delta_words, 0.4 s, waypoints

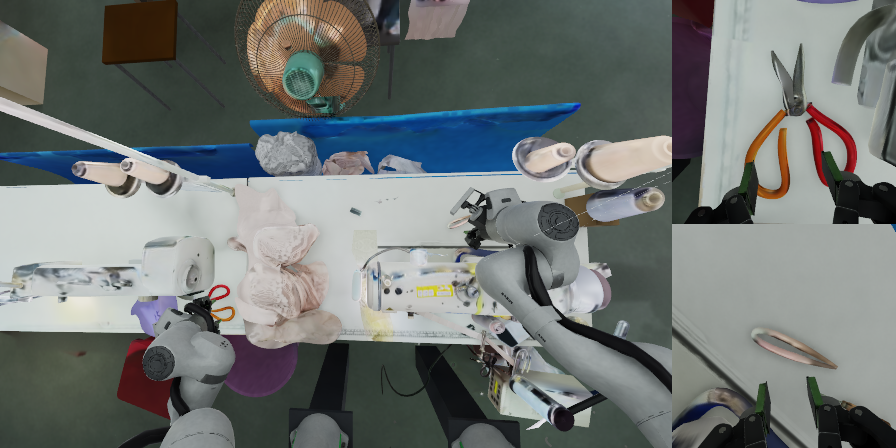R 335 863 40, -4 100 2, 56 1 83, 39. L -484 871 -234, -20 98 5, -28 -10 95, 63. Camera 912, -9 99 6, 100 9 0

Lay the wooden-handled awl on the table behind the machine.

R right 62 down 6 away 19 tipaway 2 ccw 31 tipright 1 close 1 L right 0 open 1
